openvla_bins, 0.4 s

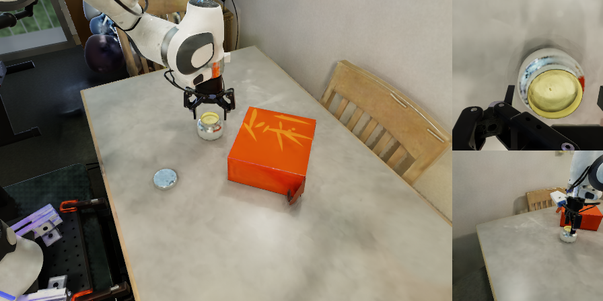R -48 -102 911, 0 66 75, 100 4 -4, 87. Camera 673, 0 -67 -75

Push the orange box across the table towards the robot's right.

158 89 89 127 135 136 255
